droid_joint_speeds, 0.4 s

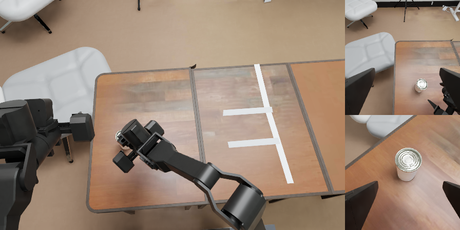R joints 45 119 74 -5 1 0, 363 113 132, 45 44 -78, 71 -71 1, 86. L joints 1 69 74 -44 1 1, 351 249 398, 77 -1 -63, -2 -100 0, 85. Camera 74 -11 945, 43 -3 -90, -7 -100 -1

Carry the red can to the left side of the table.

done
